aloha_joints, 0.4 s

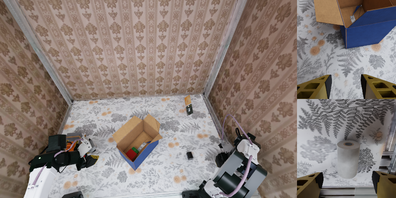R joints -50 82 49 -57 0 -50, 139 -475 71, -1 0 -100, -1 -100 0, 65. L joints 8 53 47 -62 41 59, 200 227 190, 38 -60 -70, -85 -53 0, 40. Camera -89 -35 896, 67 -4 -74, -7 -100 -1
[0.147, 0.925, 0.819, -1.080, 0.707, 1.024, 0.42, -0.872, 1.431, 0.856, -1.000, -0.001, -0.867, 0.70]

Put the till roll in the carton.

[0.147, 0.925, 0.819, -1.080, 0.707, 1.024, 0.43, -0.885, 1.427, 0.847, -0.990, -0.011, -0.867, 0.69]
